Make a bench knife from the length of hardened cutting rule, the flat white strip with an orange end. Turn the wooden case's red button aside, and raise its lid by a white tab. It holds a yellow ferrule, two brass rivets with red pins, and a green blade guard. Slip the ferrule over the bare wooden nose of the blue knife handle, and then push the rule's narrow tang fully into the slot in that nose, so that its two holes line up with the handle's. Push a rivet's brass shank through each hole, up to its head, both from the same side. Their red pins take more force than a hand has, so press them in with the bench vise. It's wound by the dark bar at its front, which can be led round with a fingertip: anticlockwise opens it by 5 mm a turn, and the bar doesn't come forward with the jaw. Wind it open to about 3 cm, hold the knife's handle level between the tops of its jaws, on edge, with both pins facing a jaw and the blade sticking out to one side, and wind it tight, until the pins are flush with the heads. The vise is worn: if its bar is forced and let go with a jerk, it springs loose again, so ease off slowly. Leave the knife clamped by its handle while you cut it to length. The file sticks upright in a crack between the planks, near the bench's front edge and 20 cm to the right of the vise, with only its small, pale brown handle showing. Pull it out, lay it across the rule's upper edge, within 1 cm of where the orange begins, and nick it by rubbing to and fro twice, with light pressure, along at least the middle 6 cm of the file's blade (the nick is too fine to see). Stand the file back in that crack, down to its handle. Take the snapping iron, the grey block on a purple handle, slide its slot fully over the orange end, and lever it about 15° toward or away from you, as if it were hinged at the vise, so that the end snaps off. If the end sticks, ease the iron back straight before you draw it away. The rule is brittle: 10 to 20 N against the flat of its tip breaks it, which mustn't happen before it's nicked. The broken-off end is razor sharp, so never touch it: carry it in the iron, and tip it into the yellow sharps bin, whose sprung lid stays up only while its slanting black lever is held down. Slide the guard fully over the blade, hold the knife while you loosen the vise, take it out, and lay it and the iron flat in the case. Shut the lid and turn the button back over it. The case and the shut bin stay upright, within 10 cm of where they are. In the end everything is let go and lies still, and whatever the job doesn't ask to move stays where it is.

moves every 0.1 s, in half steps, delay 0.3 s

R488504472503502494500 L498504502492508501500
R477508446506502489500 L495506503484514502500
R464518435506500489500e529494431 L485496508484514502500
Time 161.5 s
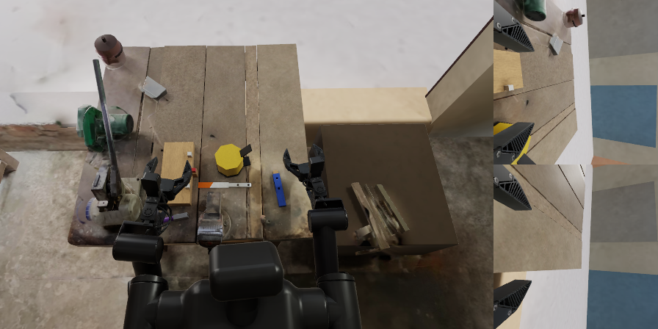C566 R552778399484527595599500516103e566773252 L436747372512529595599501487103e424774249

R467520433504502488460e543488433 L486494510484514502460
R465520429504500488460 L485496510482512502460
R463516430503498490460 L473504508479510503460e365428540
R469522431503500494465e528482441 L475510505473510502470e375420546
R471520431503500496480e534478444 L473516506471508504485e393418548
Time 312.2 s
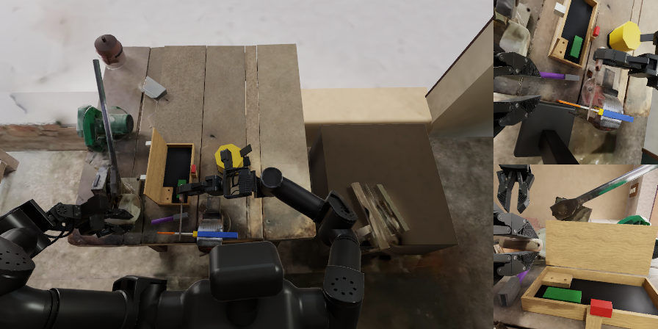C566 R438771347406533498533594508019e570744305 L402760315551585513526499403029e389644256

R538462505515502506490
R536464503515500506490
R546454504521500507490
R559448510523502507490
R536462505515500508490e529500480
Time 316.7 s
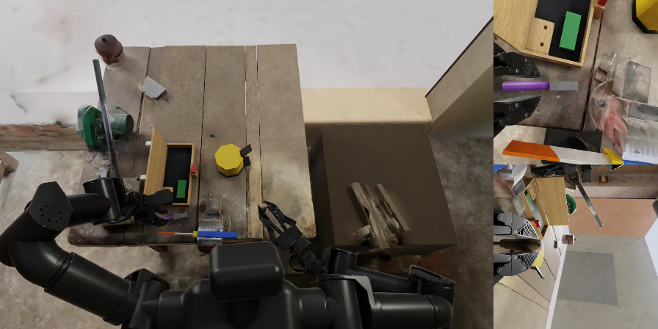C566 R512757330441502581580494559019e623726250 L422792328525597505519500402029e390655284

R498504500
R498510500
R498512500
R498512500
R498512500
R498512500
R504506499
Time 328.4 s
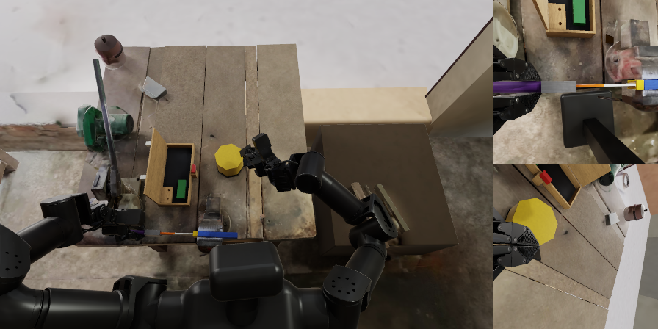C566 R501766385461564566586499551000e592737299 L406779310527596497495499400018e384650259

L512498500
L512500502
L514500502
L516500500
L514500500
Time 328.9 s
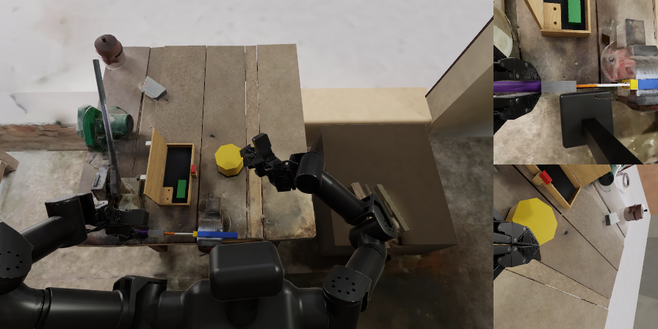C566 R501766385461564566586499551000e592737299 L409778310527596497495499400018e384649259

L514498500
L514498500
L516500500e496502497
L510500501e494504497
L512498502
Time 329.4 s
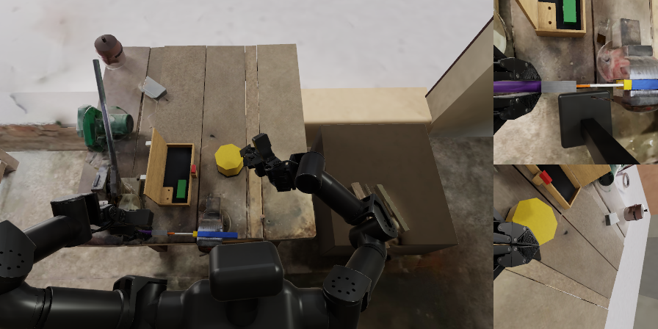C566 R501766385461564566586499551000e592737299 L412778310527596497495499400018e385649260

L512498502
L508498501
L504500503
hold
hold
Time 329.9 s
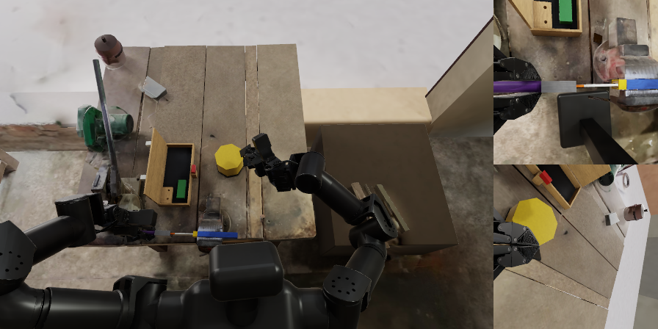C566 R501766385461564566586499551000e592737299 L415779310526596497495499400018e385649259

L501498496500496498490
L497498492500490498490
L497498492500492500490
L497500494
L497500492500496500490
L499500490500492500490
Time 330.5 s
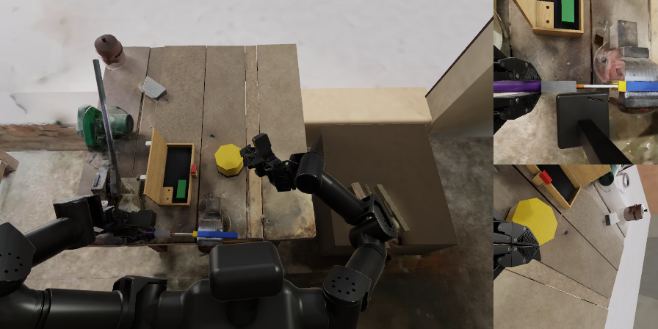C566 R501766385461564566586499551000e592737299 L415778309527596499498499400018e385649258

L500500488498492500490
L500500486498494500490
L500500488498494500490
L500500486498494502490
L500502486498494502490
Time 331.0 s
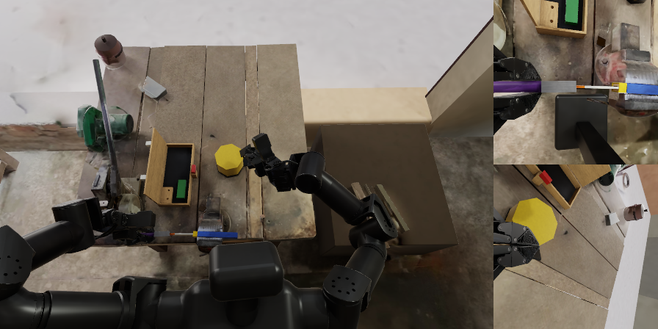C566 R501766385461564566586499551000e592737299 L414778308527596501504500400018e386647257

L500502486498494500490
L500502486498494500490
L502502484498494500490
L502500484498494500490
L502500482498492500490
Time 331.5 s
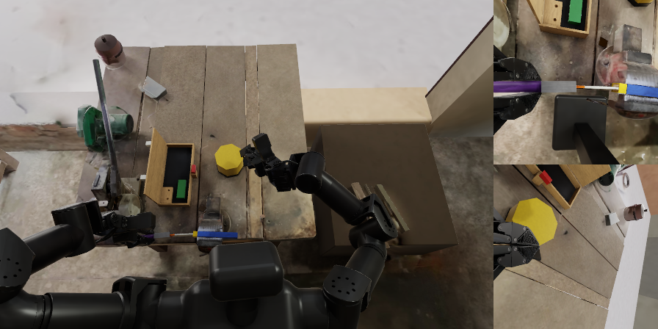C566 R501766385461564566586499551000e592737299 L414778306527596502508500400018e387646255

L500498488500488500490
L499500490500492500490
L499500492502494500490
L499500490502490502490
L499498490500490502490
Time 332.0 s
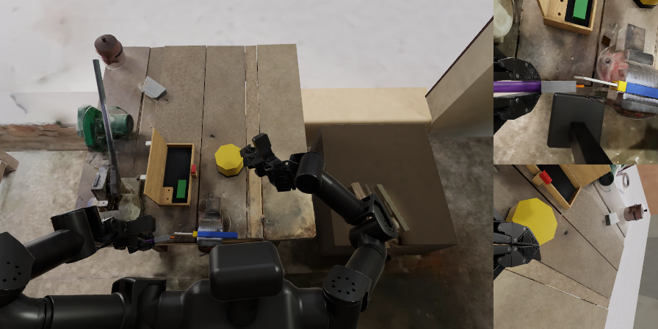C566 R501766385461564566586499551000e592737299 L415779302527596503516498401018e388645254

L499498494
hold
hold
hold
L496476497503500494490
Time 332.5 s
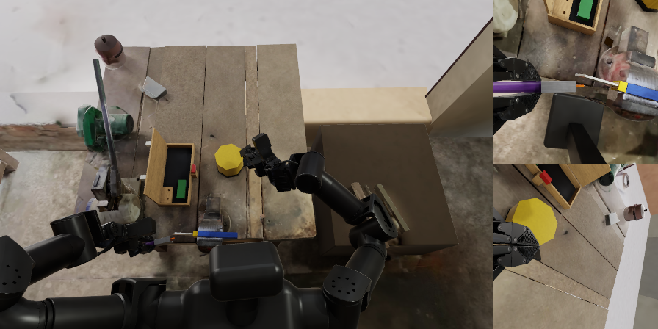C566 R501766385461564566586499551000e592737299 L415779300526596504521499402018e389643251

L493454495504500486490
L486444502508498487490
L485444506510498489490
L506454527511500491490
L524464550515502496490
L525476540512504498490
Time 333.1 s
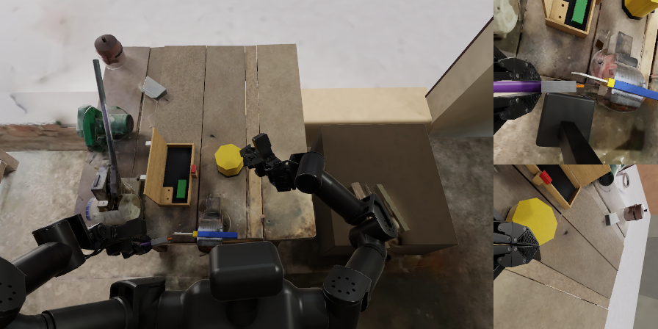C566 R501766385461564566586499551000e592737299 L415770299535593507521499402018e391642244

L531486541510504499490e490508499
L539490552512504502490
L544490548512506500490
L542492546512506502490
L543492552512504502490
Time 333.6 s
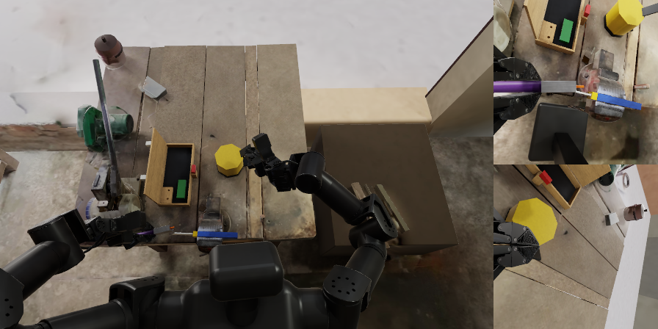C566 R501766385461564566586500551000e592737299 L420763309537591516520509402018e391642241

L540492544510504501490
R490516517 L538496548510506501490
R481532534 L539498556512506500490e479520537
R480536530 L534498549510506499490e479520534
R498528516 L531500553510506499490
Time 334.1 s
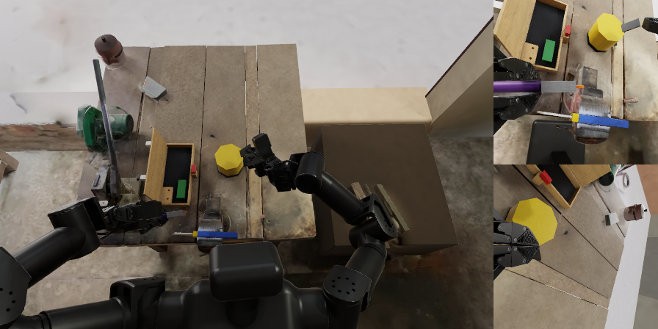C566 R501766386461564566586499551000e591738299 L430761322536590525516520403018e390643247

R511522508 L530502565510506501490
R518520504 L525504554508506501490
R520524503 L521508553508508499490e484528546
R524524503 L520512563508510501490e481536552
R522520503 L515510551506506499490
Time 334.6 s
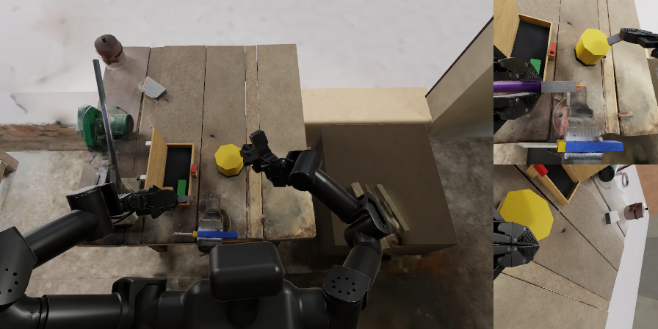C566 R499771391461564566586500551000e589739301 L438760336537587531511530405018e386647257

R522522503 L513514550506508499490
R522528503 L510516562508510501490
R520528501 L507514551506506501490
R514530500 L507518549504508499490
R512532500 L508520562506512499490
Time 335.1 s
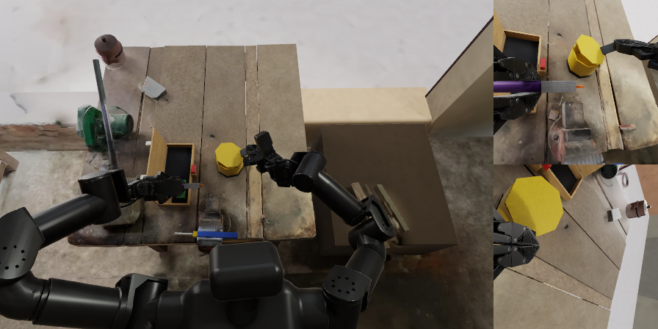C566 R503775392461563567586500551000e591739299 L442762350539585535503537407018e384654269

R512530498 L503520551504508501490
R510532497 L503522549504506501490
R508536499 L506522561506510501490e504538547
R506532497 L503520549504508501490e501536538
R505522495 L503520549504508499490
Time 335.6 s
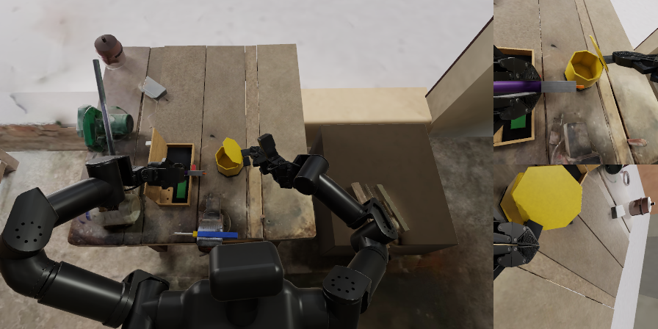C566 R506780393461563567586500551000e593740297 L444766364542583536496542409018e385660280

R503510496 L506520561506510501490
R503508496 L501520551504506503490
R503508496 L514520546504508503490
R502508498 L522518558506510503490
R502508498 L520516547504508503490
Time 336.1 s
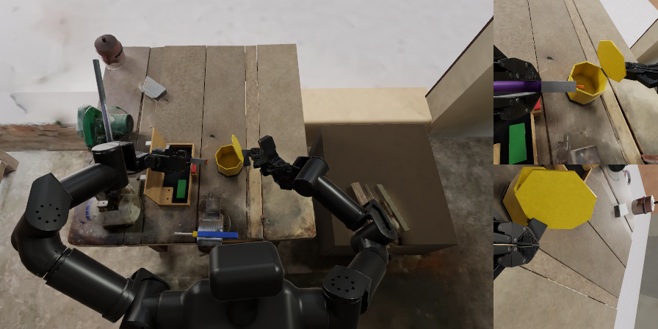C566 R506783393461564567586500551000e593741296 L445769378544581538489547412018e387667291

R502506498 L527514528501504504490
R502504498 L533508523503502505490
R502504498 L537502521503504505490e521506521
R500504498 L518502513
R500504498 L517500508
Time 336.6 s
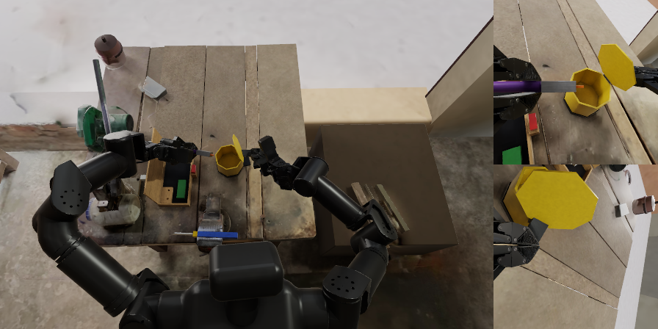C566 R506784393461564566586500551000e593741296 L450773389544581538482549415018e393671300

R500504498 L517498508502500502490
R500504498 L521498507
R500504498 L520498505
L518498504500500502490
L516498504
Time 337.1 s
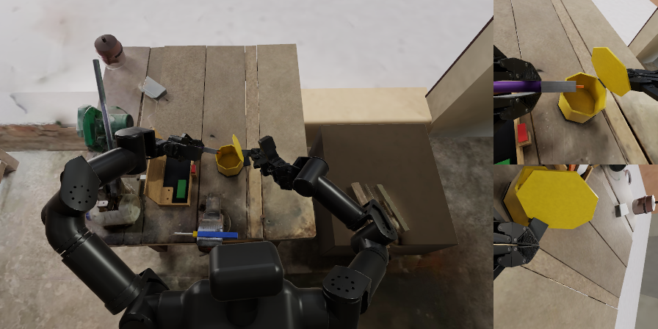C566 R506784393461564566586500551000e593741296 L456773391543582538480550416018e397671303

L518498502502500502490
L516500502
L510498501
L504498503
hold
